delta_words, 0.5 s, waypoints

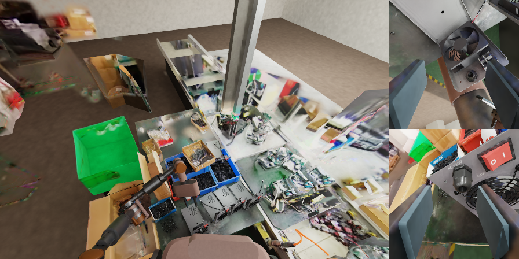R 63 1142 294, -66 41 63, 72 58 38, 35. L -15 1105 455, 26 85 -46, 94 -33 -7, 48. Camera 1315, 0 71 70, 100 0 0

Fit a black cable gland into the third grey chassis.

R right 6 up 27 near 7 tipaway 0 close 1 L left 43 up 22 away 121 tipaway 22 cw 36 tipright 7 close 1
